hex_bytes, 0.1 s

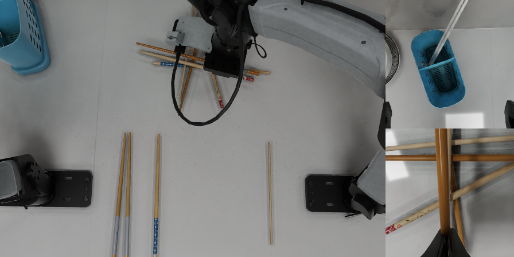R 50 651 245, -8 100 -1, 23 3 97, 5. L -341 417 286, 3 89 45, 100 -1 -4, 98. Camera 712, -1 98 18, 100 1 0

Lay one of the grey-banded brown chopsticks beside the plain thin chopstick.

7BB7797F77F37EB873FB1800800800800800800000
